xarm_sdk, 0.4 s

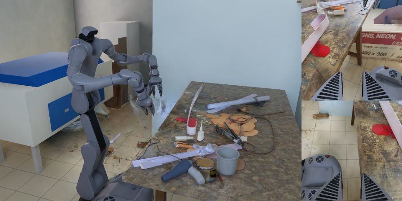R 383 -105 126, 8 50 -86, 99 1 10, 40. L 312 235 136, 36 -57 -74, -89 -44 -10, 44. Base. Camera 1031 -1698 848, -35 87 -34, 93 37 0
right.set_servo_cartesian([382.6, -105.3, 126.0, 173.3, -29.9, 93.7])
right.set_gripper_position(283)
left.set_servo_cartesian([311.9, 234.7, 136.2, -172.0, -41.9, -69.3])
left.set_gripper_position(310)
base.move(0.0, 0.0, 0.0)

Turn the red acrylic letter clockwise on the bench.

right.set_servo_cartesian([382.7, -105.4, 126.0, 173.3, -30.0, 93.7])
left.set_servo_cartesian([311.8, 234.6, 136.1, -171.9, -41.9, -69.2])
left.set_gripper_position(307)
base.move(18.9, 4.6, 0.0)
